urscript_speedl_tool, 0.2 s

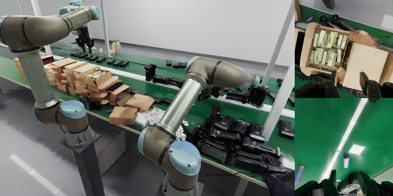R 402 655 1153, -69 71 14, -20 0 -98, 44. L -439 319 1252, 3 100 8, -96 1 27, 44. Camera 710, 0 49 87, 100 0 0

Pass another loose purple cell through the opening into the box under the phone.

speedl(in_tool([0.014, 0.000, 0.055, -0.01, -0.01, 0.00]), a=5) # right
rq_move(129) # right
speedl(in_tool([0.000, 0.000, 0.000, 0.00, 0.00, 0.00]), a=5) # left
rq_move(127) # left
